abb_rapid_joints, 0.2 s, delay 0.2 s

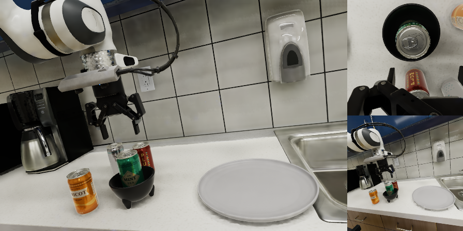R joints -3 -17 13 -149 4 136 -6, 422 65 167, 3 -1 -100, -16 99 -1, 88. Camera -40 -265 293, 92 35 -17, 32 -93 -19
MoveAbsJ [-3.2,-16.6,12.5,-149.0,3.5,135.6,-5.6], vmax, fine, tool0;
g_MoveTo 87.6;

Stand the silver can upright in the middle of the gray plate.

MoveAbsJ [-1.4,-4.0,15.8,-136.8,1.2,133.8,-3.5], vmax, fine, tool0;
g_MoveTo 87.5;
